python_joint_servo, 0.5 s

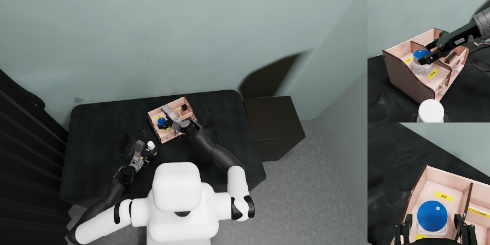R joints 46 14 -49 -79 41 47 0, 561 107 150, 53 59 -61, 74 -67 0, 71. L joints 18 52 17 -125 -42 19 7, 408 179 119, 80 -41 -45, -46 -89 0, 44. Camera -105 -3 1369, 47 -1 -88, -4 -100 0
right.servo_j([0.794, 0.241, -0.862, -1.387, 0.716, 0.826, 0.001])
right.gripper.move(0.071)
left.servo_j([0.312, 0.903, 0.290, -2.173, -0.730, 0.337, 0.125])
left.gripper.move(0.044)

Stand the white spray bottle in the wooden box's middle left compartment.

right.servo_j([0.764, 0.404, -0.795, -1.547, 0.761, 0.884, 0.043])
right.gripper.move(0.072)
left.servo_j([0.159, 0.838, 0.303, -2.299, -0.804, 0.563, 0.221])
left.gripper.move(0.000)
